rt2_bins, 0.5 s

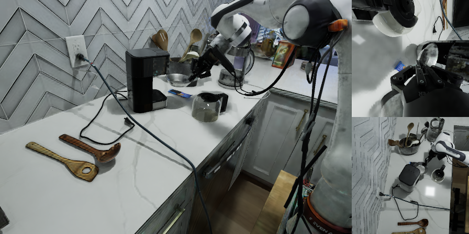R 643 -224 126, 35 54 -77, 45 62 64, 6. Camera 139 532 468, 52 -67 -53, -77 -64 6

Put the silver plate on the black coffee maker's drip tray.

0 157 168 110 128 128 130 255
